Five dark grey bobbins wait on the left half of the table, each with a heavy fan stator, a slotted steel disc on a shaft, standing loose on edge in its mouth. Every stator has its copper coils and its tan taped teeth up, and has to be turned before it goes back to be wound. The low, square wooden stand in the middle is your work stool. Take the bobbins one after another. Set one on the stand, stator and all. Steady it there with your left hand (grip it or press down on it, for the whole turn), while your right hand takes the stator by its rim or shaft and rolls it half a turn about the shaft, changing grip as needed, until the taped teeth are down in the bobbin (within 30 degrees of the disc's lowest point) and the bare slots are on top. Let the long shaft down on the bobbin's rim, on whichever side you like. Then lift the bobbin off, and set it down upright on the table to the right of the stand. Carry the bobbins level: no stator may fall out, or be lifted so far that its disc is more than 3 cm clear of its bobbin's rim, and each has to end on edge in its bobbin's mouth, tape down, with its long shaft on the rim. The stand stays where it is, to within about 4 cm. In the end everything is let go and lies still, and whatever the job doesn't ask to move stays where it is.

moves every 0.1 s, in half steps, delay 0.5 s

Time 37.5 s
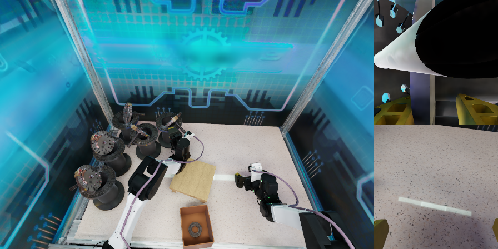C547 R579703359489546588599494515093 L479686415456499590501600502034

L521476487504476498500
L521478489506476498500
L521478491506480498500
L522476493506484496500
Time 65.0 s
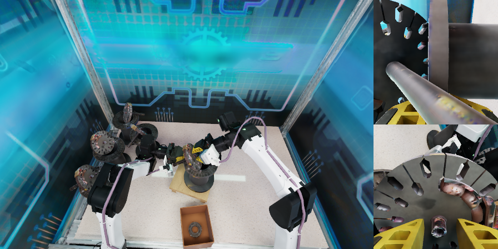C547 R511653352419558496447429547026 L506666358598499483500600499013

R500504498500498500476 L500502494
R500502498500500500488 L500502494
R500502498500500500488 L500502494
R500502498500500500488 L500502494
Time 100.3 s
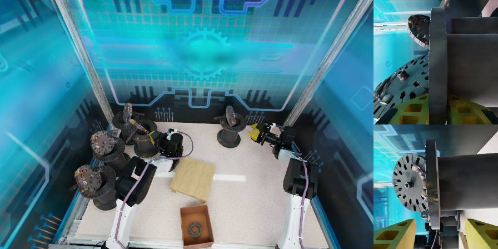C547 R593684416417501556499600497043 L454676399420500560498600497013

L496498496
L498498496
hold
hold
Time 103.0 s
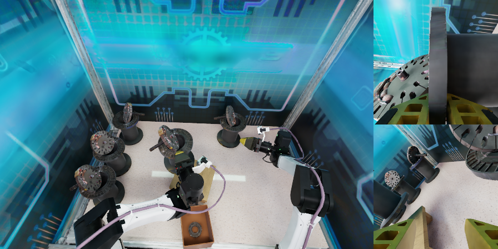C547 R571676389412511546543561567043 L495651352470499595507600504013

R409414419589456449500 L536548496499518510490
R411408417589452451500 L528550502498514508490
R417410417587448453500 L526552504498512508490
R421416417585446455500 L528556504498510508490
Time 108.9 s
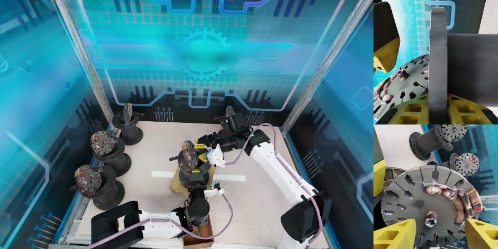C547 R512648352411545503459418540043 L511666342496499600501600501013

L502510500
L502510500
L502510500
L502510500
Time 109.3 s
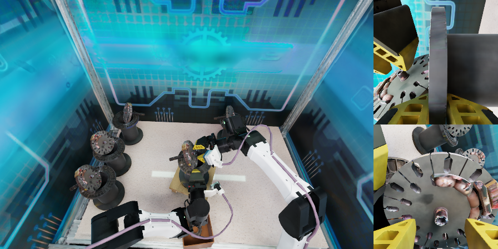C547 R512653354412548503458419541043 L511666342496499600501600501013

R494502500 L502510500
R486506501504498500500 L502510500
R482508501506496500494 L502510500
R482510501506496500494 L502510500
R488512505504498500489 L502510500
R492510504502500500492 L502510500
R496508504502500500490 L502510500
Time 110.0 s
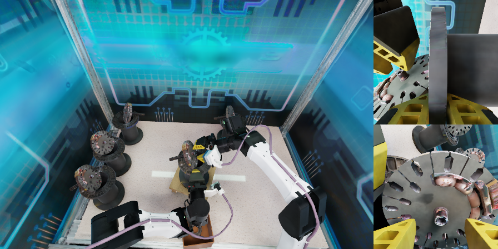C547 R511653354412548504458419540043 L511666342496499600501600501013

R498510502500500498494 L502510500
R500510502 L502510500
R500510502 L502510500
R500508500 L502510500
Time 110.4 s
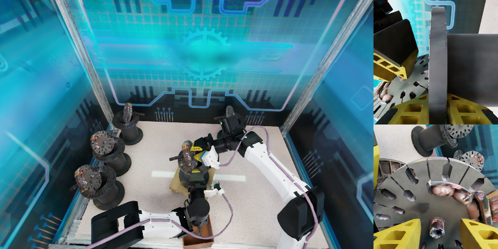C547 R508653354412547503457417536032 L511666342496499600501600501013

R500506500 L502510500
R500504500498500500476 L502510500
R500504498498500500476 L502510500
R500500500500500502488 L502510500
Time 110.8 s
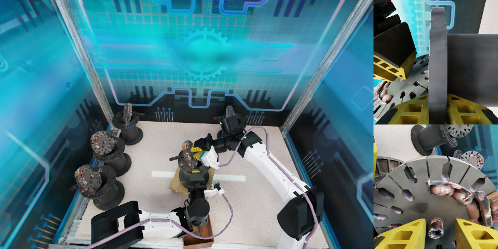C547 R508653355412547504457417535025 L511666342496499600501600501013

R500500500500500502488 L502510500
R500500500500500500488 L502510500
R504492500 L502510500
R510484499500500502490 L502510500
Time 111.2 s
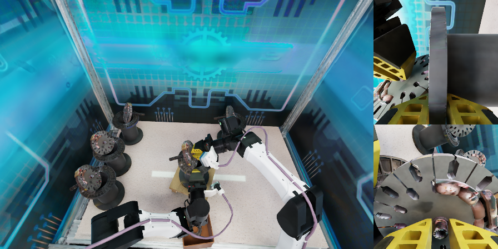C547 R508654355412548504456417536013 L511666342496499600501600501013

R514478499 L502510500
R518470499 L502510500
R516470497 L502510500
R516468495 L502512500
R516468495482508505490 L502510500
R516468495464518506490 L502510500
R516468495430536508490 L502510500
R516468495402550508490 L502512500
R514468495380562509490 L500512500
R514468495366568510490 L500510500
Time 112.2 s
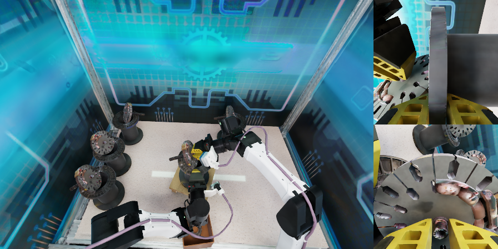C547 R508654355412548503456418535013 L511666342496499600501600501013

R514470495358572510490 L500510500
R512468495356574511490 L498510498
R512470493354574511490 L498510498496498504490
R512470493352576511490 L498510498496498504490
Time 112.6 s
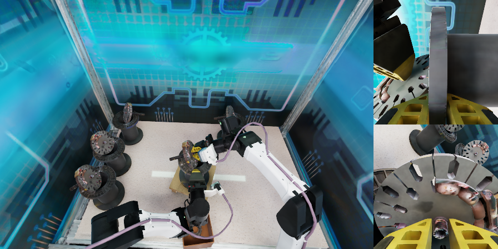C547 R509654355413548504464431562013 L511666342497499600501600501013

R512470493352576511490 L496510498496498504490
R510468493352576511490 L496510498496498506490
R510470493352576511490 L496510498496498504490
R510470493352576511490 L496510498496498506490
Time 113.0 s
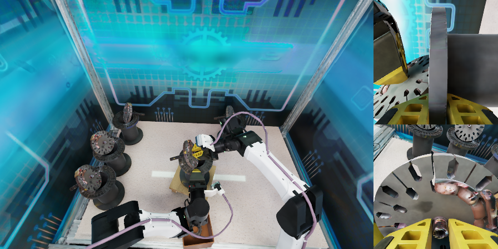C547 R509654354413549503494482598014 L511666342498499600501600501013

R510470493352576511490 L496510498496498506490
R508470494354576511490 L496510498496498506490
R508468494360572512490 L496510498496498506490
R508470494366568512490 L496510498496498506490
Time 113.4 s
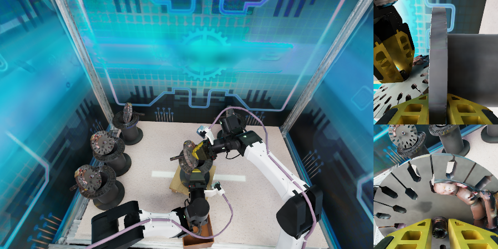C547 R509654354413549503529546584014 L512666342498499600501600501013

R508468494390556511490 L494510498496498506490
R508470494410546509490 L494510498496498506490
R504476494440530508490 L494510498496496506490
R502484492464518508490 L494510496496496506490
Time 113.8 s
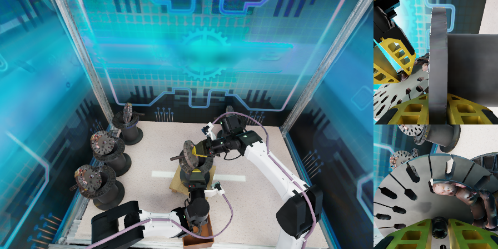C547 R509653355413549503548584524014 L512666342498499600501600501013

R500488494480510507490 L494508498496498506490
R500494494488506507490 L494504498496498506490
R500498496490504505490 L494502498496496506490
R498500496492504504490 L496498498496498506490
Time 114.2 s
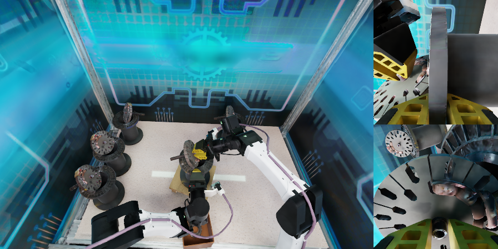C547 R509653355413548503545583468014 L512666343499499600501600501013

R498500496492502502490 L496498498496498506490
R500500496494502502490 L496500498496498506490
R500500494494502500490 L496500498496498506490
R500500494494502500490 L496500498496498506490
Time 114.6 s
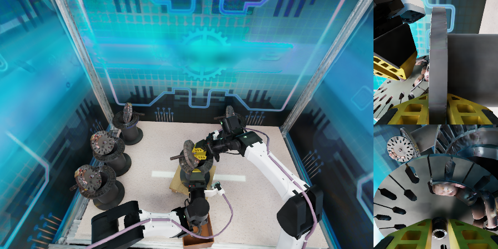C547 R509653355412547503541581458014 L512666343498499600501600501013

R500500494494502500490 L496500498496498506490
R500500496494502500490 L494500498496498506490
R500500496 L496500498496498506490
R500500496 L496500498496498506490
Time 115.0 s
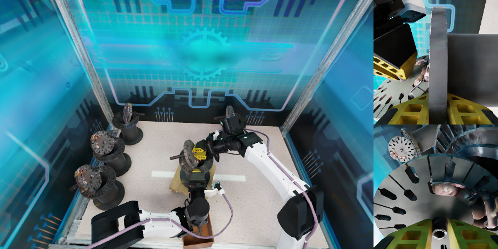C547 R509653355411546503540581457014 L512666343498499600502600501013

R500500496 L496500496496498506490
R500500496 L494500498496498506490
R500500496 L494500498496498506490
R500502496 L496500498496498506490
R500500496 L496500498496498506490
R500502496498500500514 L496500498496498506490
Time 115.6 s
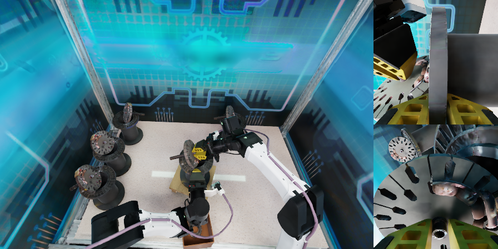C547 R509653355411546503540580456014 L512666343498499600501600501013

R500500496500500500513 L496500496496498506490
R500500496500500500511 L494500498496498506490
R500492498 L496500498496498506490
R500492498506498500500 L496500496496498506490
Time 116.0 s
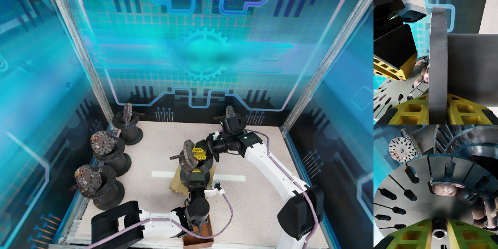C547 R509653355411546503540580455014 L512666343498499600501600501013

R500492500506498500500 L496500498496498506490
R520482499506498500500 L496500498496498506514
R540474498506498500500 L496500498496498506512
R574468502515504509506 L496500498496498506510
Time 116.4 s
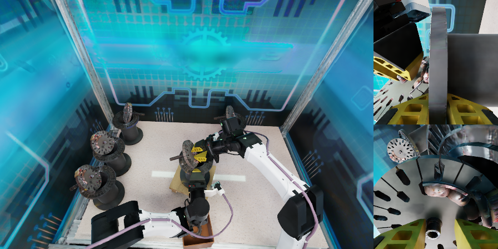C547 R509654355411546503539578452025 L512666343498499600502600501013

R602460504523508517506 L486492499498492508500
R629470510534514526510 L484490499500490508500
R633480520546516531507 L484490499500490508500
R604488526556508537510 L487490479500498506511
R576484526564500538507 L490490459502504506511
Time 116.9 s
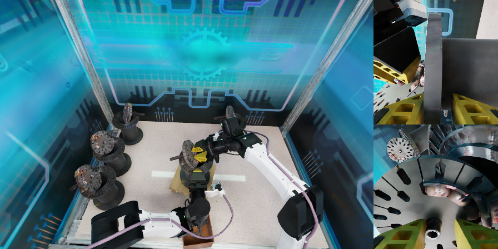C547 R509654355411546503540579454026 L513667342501500600503600500024

R552484525564494534508 L470490440504506504515
R539480522562494530505 L450492433504504504510
R529474518560494529506 L400498466508496504506
R523478515554496525500 L364498500510488501500
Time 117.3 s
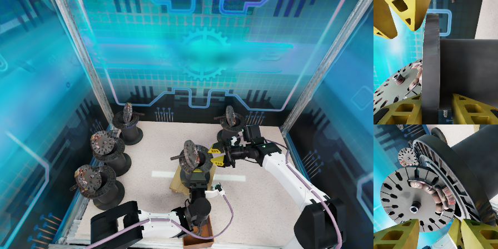C547 R528658354408538514528584454038 L513667342501501600501600499026

R517482515547496521500 L342506541510480503500
R513488517541498518500 L342504567512478501500
R509492517535500516500 L359502589512480497500
R507494516531502512500 L376502598512486497500
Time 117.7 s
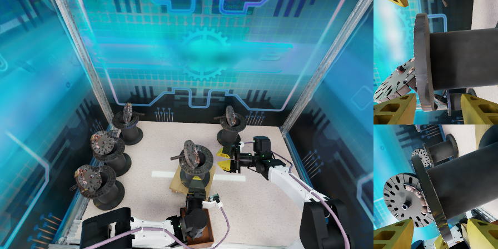C547 R536665355404522520515594469048 L510670333508502600492600498044

R505488514527502510500 L396498612512486495500
R503482512525502509500 L411504621512488495500
R505482512520502507500 L428508633510486497505
R505486512516502503500 L438494644514484493505
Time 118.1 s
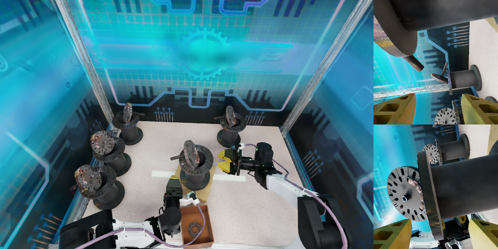C547 R537667355403509521506599484050 L484675339494501600484599498044

R505488512512502503500 L449480653519480489500
R505492512510502501500 L449482655519474489500
R505494512508502502500 L449488657517468489500
R505496512508502502500 L447494657513462487500
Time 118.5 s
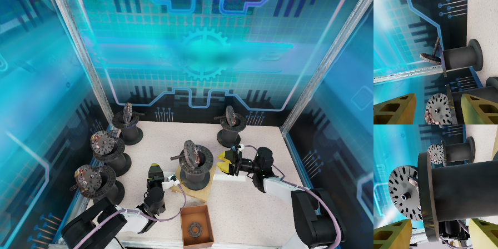C547 R537668355403503522501600491050 L462681357477503597481598492045

R505496510506502500500 L449502653511456487500
R504494508 L447510645509450485500
R504492506 L449518623507450486505
R504494506 L452524603503450488505
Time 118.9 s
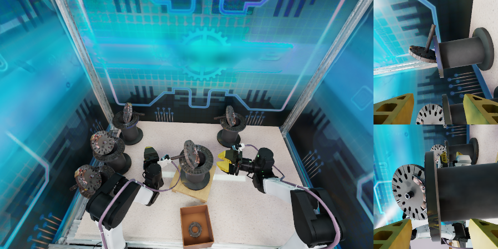C547 R537667355403502522500600494050 L452683382462501592485598492048

R504492506 L454524575503454490500
R502492506 L459526557502460492500
R502494504 L462528534502466494500
R502494504 L463528522500472494500
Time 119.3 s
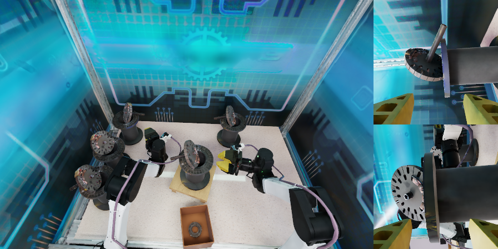C547 R537667356403501522500600495050 L447680410445498583492600497049

L468528508502480496500
L472526502502486498500
L478524499504490498500
L482522499504490498500
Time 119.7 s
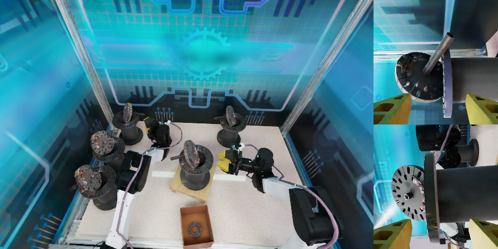C547 R537667356403501522500600496050 L443679424430499571497600499053

L482520501504492498500
L484520501506492498500
L486516501506494498500
L488506501506496498500
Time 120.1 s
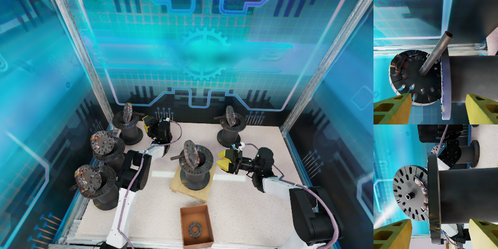C547 R537666356403501522500600498050 L441680426425501566498600497053

L496492500508498498500
L500484500508500498500
L502488500506500498500
L502494500
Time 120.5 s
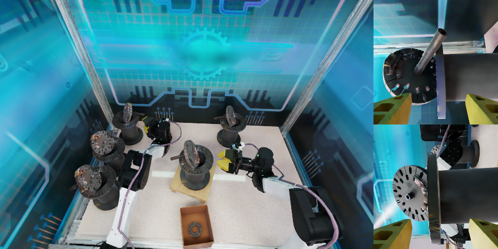C547 R537666356403501522500600497050 L440683426424501564498600496053

L502494500
L502496500
L502496500
L502496500
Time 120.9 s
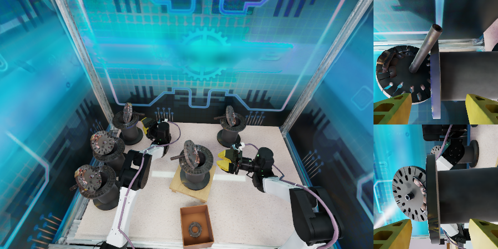C547 R537667356403501523500600497050 L439684426422501563499600498053

L502496500
L502496500
L502496500
L502496500
L502496500
hold
R488498497500496502500 L490498503
R478496493500494502500 L476500505500496500500
R459494488500488502500 L457502511500492500500
R443496485502484500500 L437504514500488500500
R435496482500482500500 L429512514498488502484
R437504484498482500500 L433526512492488502484
R453514489494488500496 L455538511488492503485
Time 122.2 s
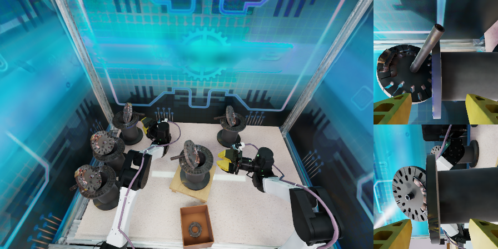C547 R537667356403501523500600497050 L439683426422500563500600499053

R466520494492490498500 L460536508488494503493
R476524495490494499495 L458534506488494503494
R480524497490494499500 L458530504490494503500
R482524497492496498500 L458528504492494502500
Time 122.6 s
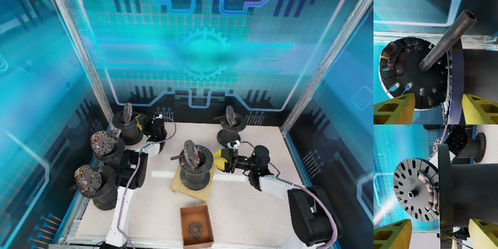C547 R530663355401500516500600500050 L431678428419498559501600504042

R482524499492496498500 L458528504494494502500
R484524499492496498500 L458528504494494502500
R484524499492496498500 L458528504494494502500
R484526499490496499500 L458528504494494502500
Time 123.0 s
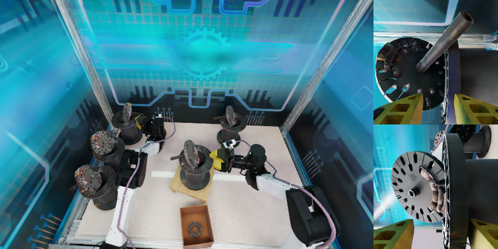C547 R527662354401500512500600501046 L430679428419499558500600502030

R488524499492496498500 L462528502492494502500
R492514498494498498500 L474526502492496502500
R494508498 L488522501494498502500
R494506498 L498518502494500502500
R494506496 L502512502
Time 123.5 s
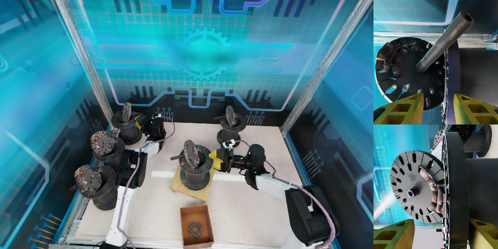C547 R526663353401500511500600500045 L429679429418499558500600502029

R496506496 L514500501
R496504496 L528490502
R496504496 L526490500
R496504496 L524490501
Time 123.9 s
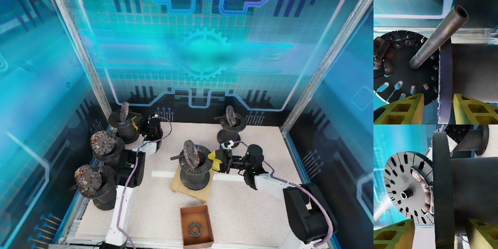C547 R525664354401501511500600498045 L424682429417500555500600501029

R498502498 L518490501
L508490500
L498490498
L494490498
